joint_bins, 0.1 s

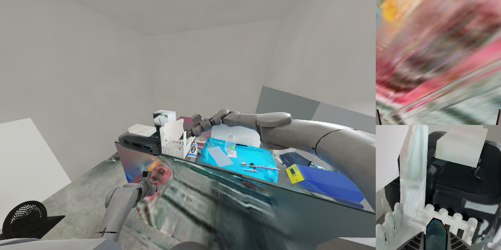R joints 14 -16 -109 -31 74 11 66, 543 83 101, 7 87 -50, 99 -2 11, 20. L joints 84 3 -3 -120 -2 66 -2, 391 259 -204, 65 0 -76, 0 -100 0, 119. Base. Camera -111 24 490, 91 0 -41, 0 -100 0

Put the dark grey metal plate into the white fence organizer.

128 129 127 130 129 128 128 32 128 128 128 128 128 128 128 253 128 128 128
